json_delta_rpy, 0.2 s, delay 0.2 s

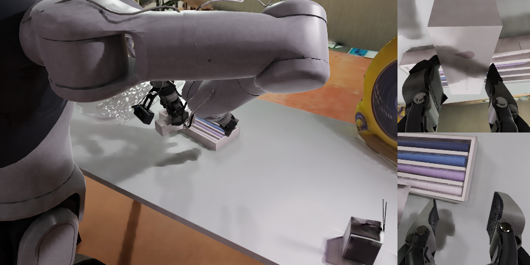R 454 -187 119, 65 21 -73, 5 -97 -23, 61. L 428 -21 91, 24 -8 -97, 29 96 0, 47. Camera -254 -623 665, 66 49 -57, 60 -80 0

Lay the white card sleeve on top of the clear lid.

{"left": {"position": {"x": 26.7, "y": -2.1, "z": 0.1}, "rotation": {"roll": 0.2, "pitch": 0.0, "yaw": 0.0}, "grip": 0.36}}
